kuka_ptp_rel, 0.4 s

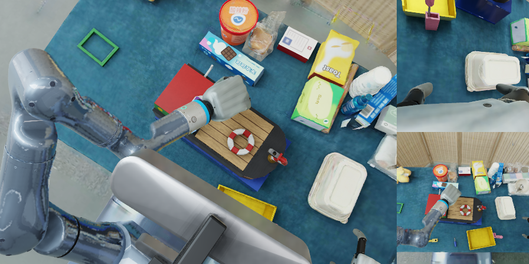R joints 4 -69 0 -94 -88 85 -9, 312 -378 149, 31 46 -83, 91 11 40, 97, tips -21 77 139, -27 160 136, -31 81 85, -49 78 81, -63 79 64. L joints -107 -56 0 -123 -9 58 60, 426 83 242, -4 -4 -100, 83 -56 -1, 37, tips 18 95 123, 36 128 136, 29 80 71, 47 78 67, 63 84 55. Camera 216 14 1083, 14 10 -99, 58 -82 0

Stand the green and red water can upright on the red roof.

L: PTP_REL {A1 10.05, A2 12.81, A3 0.79, A4 -1.46, A5 11.70, A6 -11.41, A7 -1.74}
L: GRIP(0.0)
